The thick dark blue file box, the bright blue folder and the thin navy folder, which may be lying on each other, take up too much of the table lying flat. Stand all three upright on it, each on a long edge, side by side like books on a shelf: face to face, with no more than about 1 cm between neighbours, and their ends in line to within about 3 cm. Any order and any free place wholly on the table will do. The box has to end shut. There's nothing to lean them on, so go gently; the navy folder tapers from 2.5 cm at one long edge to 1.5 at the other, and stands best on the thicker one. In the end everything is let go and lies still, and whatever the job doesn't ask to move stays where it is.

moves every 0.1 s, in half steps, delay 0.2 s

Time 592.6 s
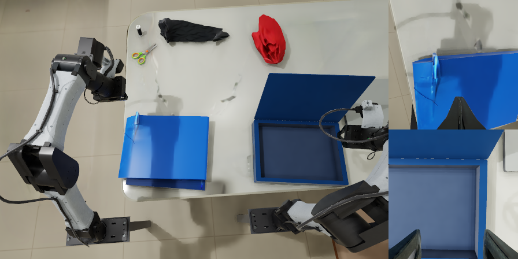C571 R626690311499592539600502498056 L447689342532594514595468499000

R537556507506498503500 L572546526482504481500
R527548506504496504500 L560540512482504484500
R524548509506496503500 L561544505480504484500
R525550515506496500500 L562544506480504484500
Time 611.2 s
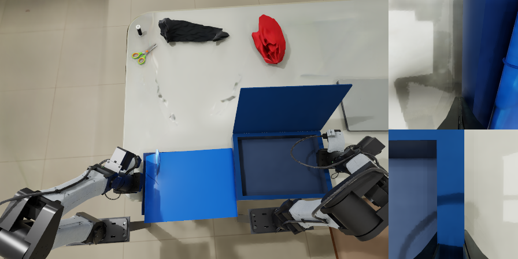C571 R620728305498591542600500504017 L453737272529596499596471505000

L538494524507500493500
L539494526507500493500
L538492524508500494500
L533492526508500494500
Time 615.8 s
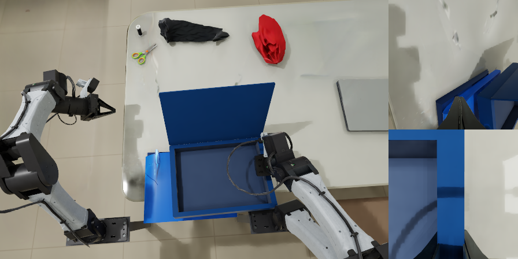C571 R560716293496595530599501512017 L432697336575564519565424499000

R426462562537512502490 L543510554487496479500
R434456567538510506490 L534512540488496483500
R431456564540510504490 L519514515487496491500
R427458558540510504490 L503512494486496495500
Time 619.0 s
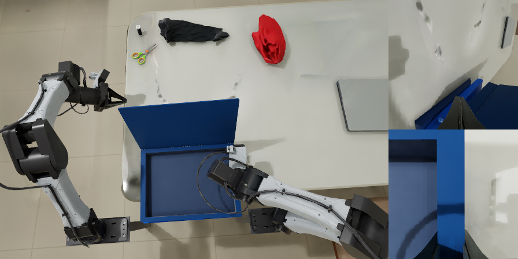C571 R536716288500589545600496507017 L439699344581556516556417506000

R496498499 L500496503
R499498499 L500496503
L501496501
hold
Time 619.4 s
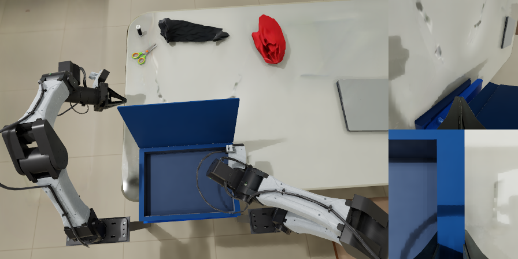C571 R535715289499589546600497507017 L439699344581556516556417506000

hold
hold
hold
hold
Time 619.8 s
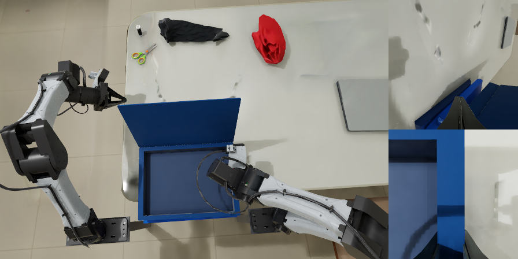C571 R535715289499589546600498506017 L439699345581556517556417505000

R494514497
R491524497497500503490
R492526500
R497536497
R505542494
R511546491496500493490
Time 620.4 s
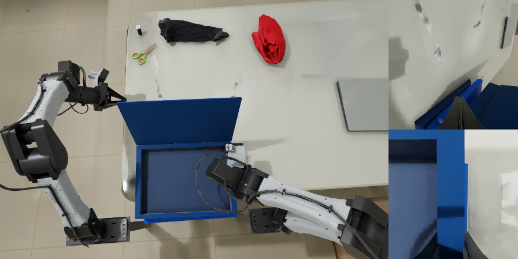C571 R532715290495588547600503506017 L439699345581556517556417505000

R515544490496500493490
R514542491496500493490
R512540493497500494490
R512538493497498494490
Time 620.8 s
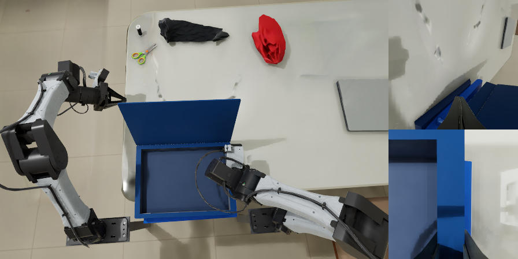C571 R532718289495588547600503506017 L439699345581556517556417505000

R514534491497498494490
R514528491496498493490
R514526491496498493490
R514524491496498493490
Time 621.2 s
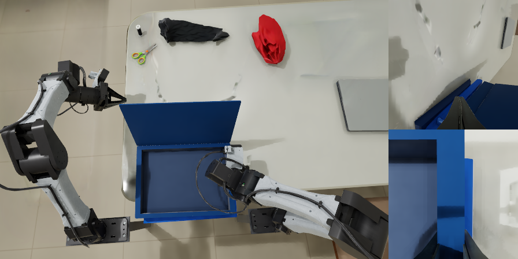C571 R532720290494588547600503505017 L439699345581556517556417505000

R514524491496498493490
R514522491495498490490
R512516493496498493490
R506506497
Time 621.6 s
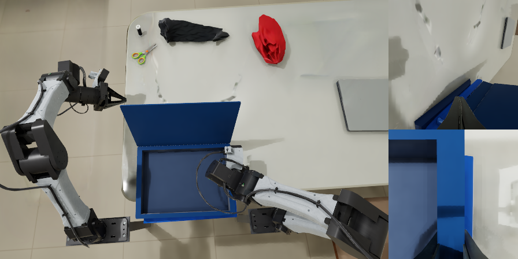C571 R533722289496589546600502506017 L439699345581556517556417505000

R506504500
R504502498
R504502498
R504502498
R504502498
R501500499500500497534
R500498500500500497534
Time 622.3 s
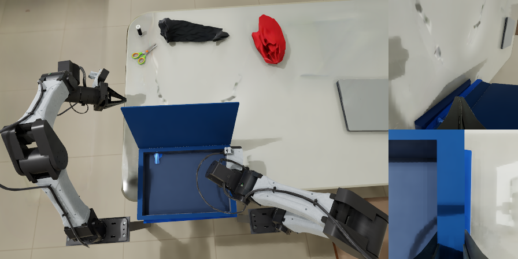C571 R533723289496589545600501506017 L439699345581556517556417505000

R506490497498500496526
R521488489495500487500
R526446478495496485500
R532410469494492483500
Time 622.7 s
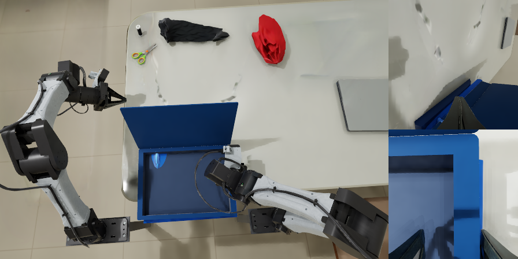C571 R529721291490587548600508506050 L439699345581556517556417505000

R530392465495476479500
R531396464496464475500
R538420462496452463500
R540434461494446456500
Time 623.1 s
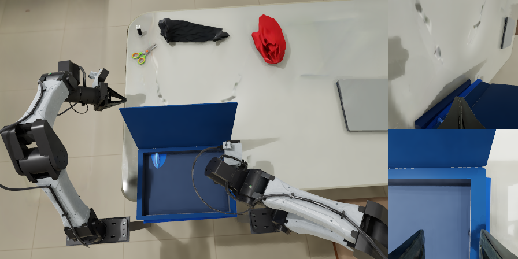C571 R525701291480583552598516513050 L439699345581556517556417505000

R529432467496442458500
R519426471496438461500
R512426478497438462500
R508430483499438463500
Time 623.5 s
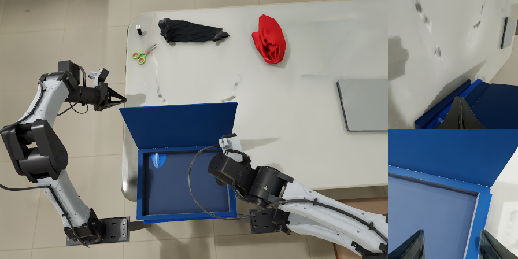C571 R522685289472582551593509537050 L439699345581556517556417505000

R502440489497438462500
R498448490497438462500
R491450495496436463500
R487452499497436465500
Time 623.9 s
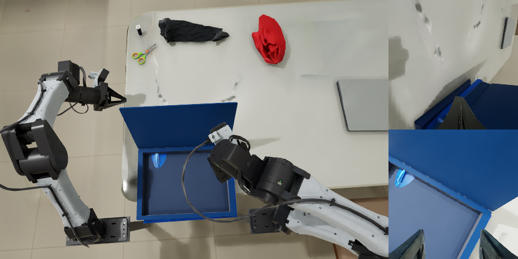C571 R516668291462580548580502560050 L439699345581556517556417505000

R482456505496436466500
R478462509496434466500
R475470515495434468500
R471478519493434469500
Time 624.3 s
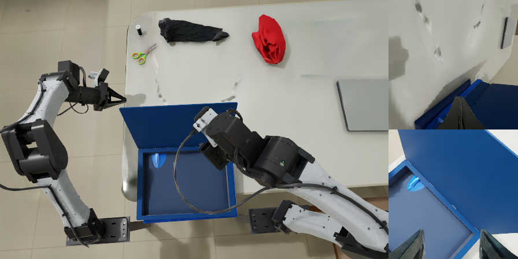C571 R509653298455579542561493579050 L439699345581556517556417505000

R472492524492436471500
R474504525492436471500
R489520509488448472500
R492532509486450474500
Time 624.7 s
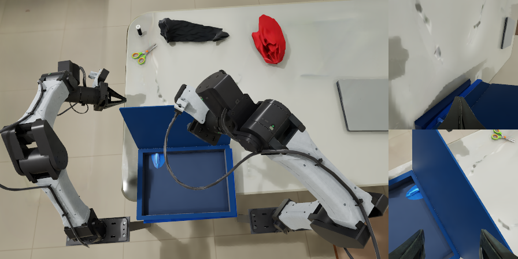C571 R500644309449579535539485591050 L439699345581556517556417505000

R496540507485452475500
R495540511486456476500
R503546497484464476500
R508550488482468478500
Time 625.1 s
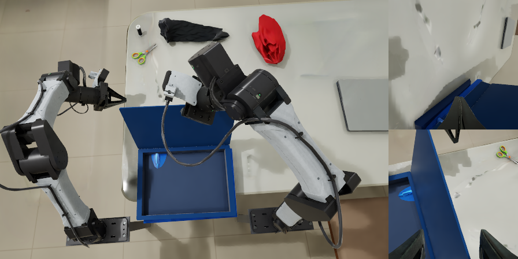C571 R495642317447580528520480596050 L439699345581556517556417505000

R512550484481472479500
R512548490481474482500
R512550490481476482500
R511552485480478484500
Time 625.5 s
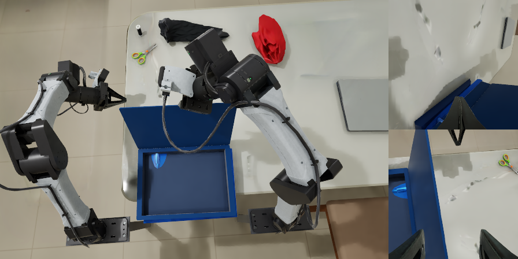C571 R493644321446581524509477597050 L439699345581556517556417505000

R512548481480480484500
R512546481480482484500
R511544483480484484500
R513548480478484482500
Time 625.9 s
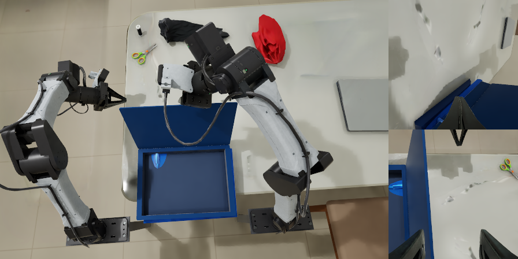C571 R493645324445581521502476597050 L439699345581556517556417505000

R516548474477488484500
R519548468477490484500
R520542467475492485500
R520542467475492485500
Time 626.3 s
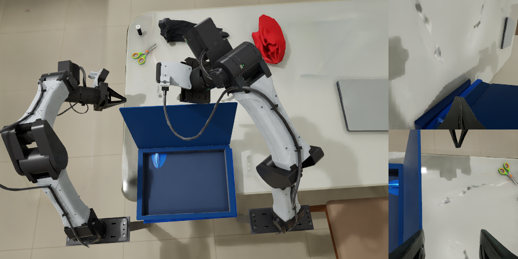C571 R492646326445581520499475597050 L439699345581556517556417505000

R520538467477494487500
R519540468477494487500
R516538471478494485500
R516534474481496488500
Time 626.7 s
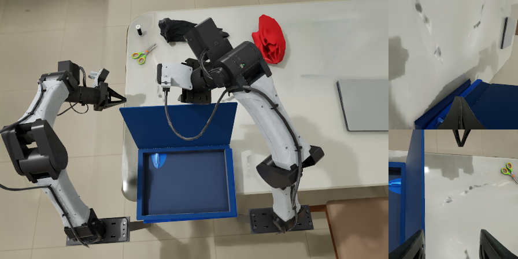C571 R492647325446582518497477597050 L439699345581556517556417505000

R513526480485498489500
R514514483491500492500
R509498487
R505494494
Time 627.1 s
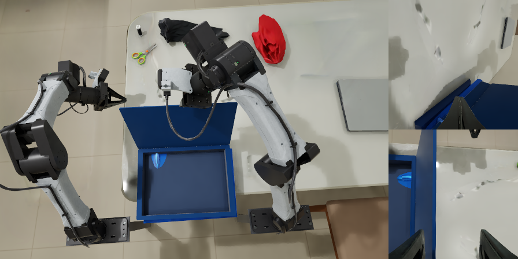C571 R494652323450586510494485599050 L439699345581556517556417505000

R503492497
R500494500
hold
hold
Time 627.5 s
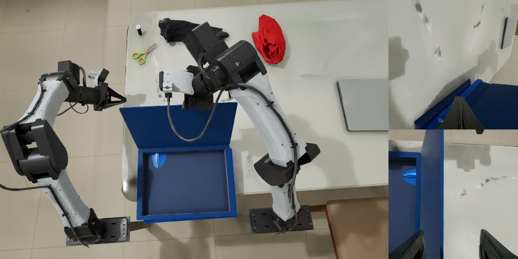C571 R494651322451587509494486599050 L439699345581556517556417505000

R500496503
R500496503
R500498503
hold
R500498503
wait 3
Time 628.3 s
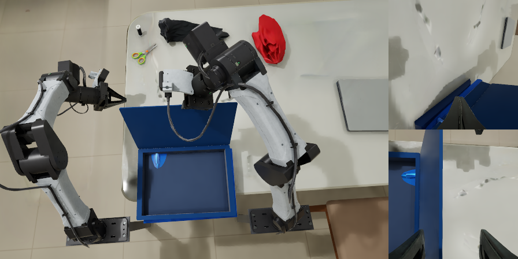C571 R494651322451586510494486599050 L439699345581556517556417505000

R501496499
R501494499
R501494499
R503514494500500503476
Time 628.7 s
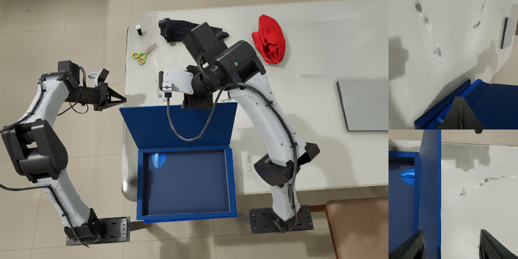C571 R494652322451587510494486599050 L439699345581556517556417505000

R501534490500500503476
R499546483501500501488
R485538489507500507500
R482528484509500508500
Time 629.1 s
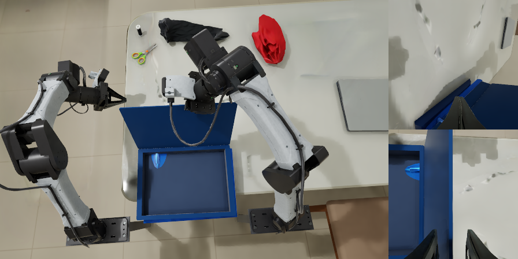C571 R497658319454588507494489599027 L439699345581556517556417505000

R481520471507500507500
R483504448506500505500
R486494430504502501500
R489494430
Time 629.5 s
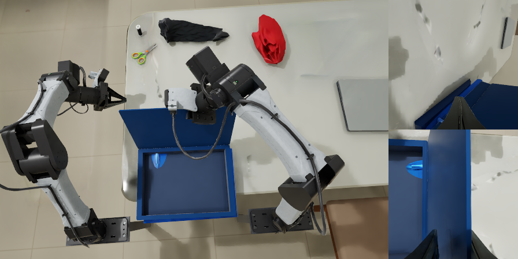C571 R497663314452587509494486599027 L439699345581556517556417505000

R492500427500504497500
R496510425498506493500
R498516432498506490500
R499522431501508490500
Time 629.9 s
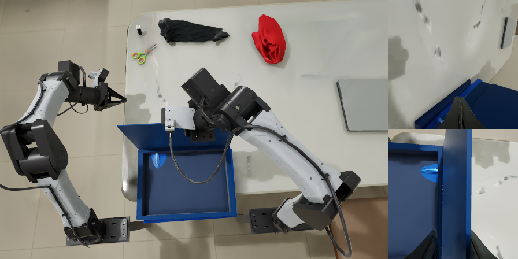C571 R496661301453588511493484598027 L439699345581556517556417505000

R502528431504510487500
R504528438505510489500
R501530441521510489500
R501536443534512490500
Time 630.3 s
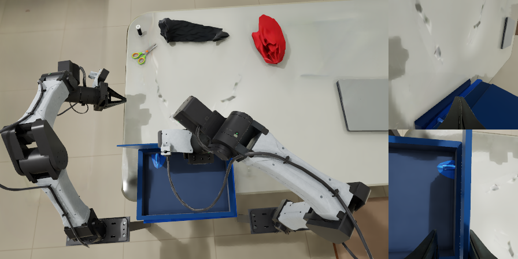C571 R496664287458590512491483598027 L439699345581556517556417505000

R500542442545512490500
R497542448551516496500
R496544461555520500500
R495546468557522501500
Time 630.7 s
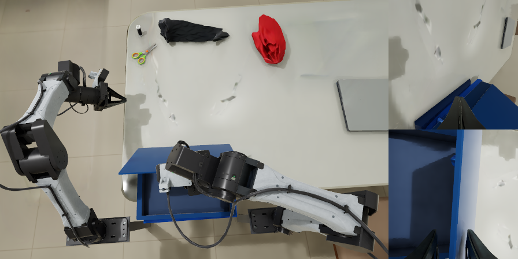C571 R497672273464590526486467593027 L439699345581556517556417505000

R491524492544522506500
R491526495544520508500
R490534488548520510500
R493534490541516506500
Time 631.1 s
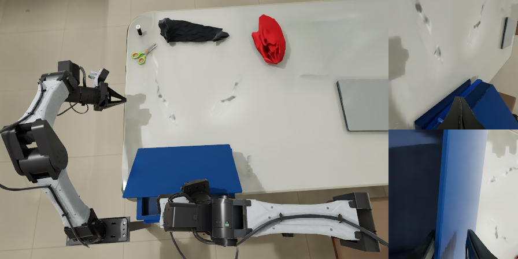C571 R498679265466582546488448585027 L439699345581556517556417505000

R492542485544512506500
R491550486547514508500
R493540493541512509500
R491550486544510506500
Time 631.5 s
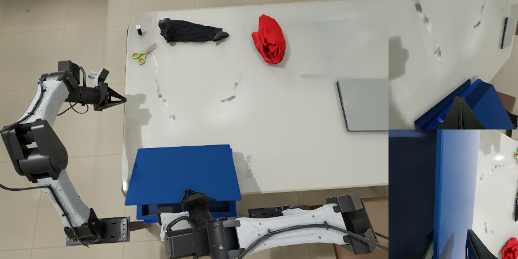C571 R498686260466571562491432573027 L439699345581556517556417505000

R491548486549510513500
R493538493543508510500
R497550489546506510500
R494550492549506513500
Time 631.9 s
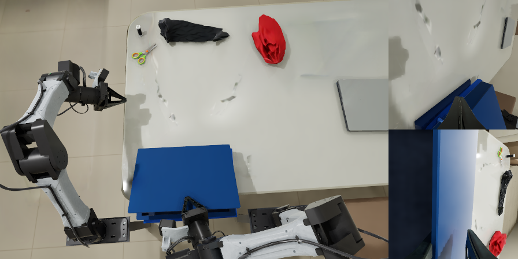C571 R497697255467559573490420560027 L439699345581556517556417505000

R496540496543506510500
R500536497536504506500
R500522503529504510500
R499524499527502509500
